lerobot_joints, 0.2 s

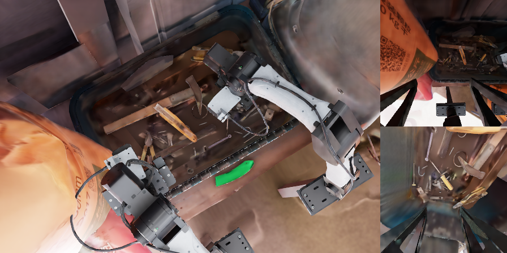R joints 18 112 93 -70 3 -91, 355 -91 881, 1 -5 -100, 95 32 0, 62. L joints 13 78 98 -83 7 12, 280 248 1088, 46 -1 -89, 0 -100 1, 98. Camera 164 174 2222, 13 -8 -99, -52 -85 0
{"right_j1.pos": 18.1, "right_j2.pos": 112.4, "right_j3.pos": 92.5, "right_j4.pos": -70.2, "right_j5.pos": 2.8, "right_j6.pos": -90.5, "right_grip.pos": 63, "left_j1.pos": 13.4, "left_j2.pos": 77.9, "left_j3.pos": 97.5, "left_j4.pos": -83.0, "left_j5.pos": 6.5, "left_j6.pos": 11.8, "left_grip.pos": 100}

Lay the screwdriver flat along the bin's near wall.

{"right_j1.pos": 20.7, "right_j2.pos": 116.6, "right_j3.pos": 83.8, "right_j4.pos": -53.9, "right_j5.pos": 9.3, "right_j6.pos": -111.9, "right_grip.pos": 60, "left_j1.pos": 13.4, "left_j2.pos": 77.9, "left_j3.pos": 97.5, "left_j4.pos": -83.0, "left_j5.pos": 6.5, "left_j6.pos": 11.8, "left_grip.pos": 100}
